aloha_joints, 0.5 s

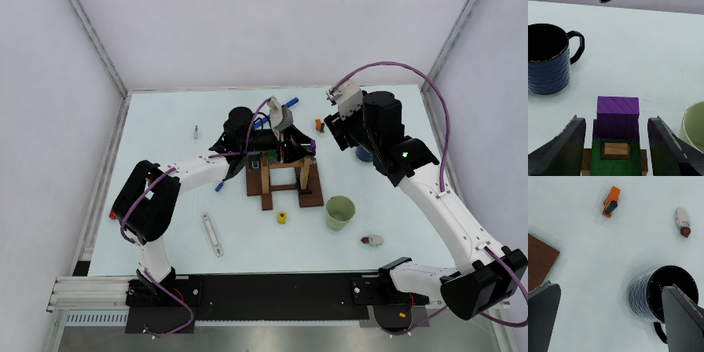R joints 24 70 72 -29 5 -21, 349 -181 297, 85 28 -44, 45 -82 36, 59. L joints -36 105 67 37 50 -2, 326 -94 232, 6 -100 -1, -100 -6 5, 36. Camera -185 7 961, 50 2 -87, 0 -100 -3
[-0.626, 1.838, 1.166, 0.652, 0.873, -0.034, 0.42, 0.420, 1.214, 1.248, -0.498, 0.088, -0.366, 0.68]

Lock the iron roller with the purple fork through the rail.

[-0.626, 1.786, 1.200, 0.635, 0.864, -0.043, 0.42, 0.271, 1.716, 1.612, -0.583, 0.003, -0.163, 0.70]
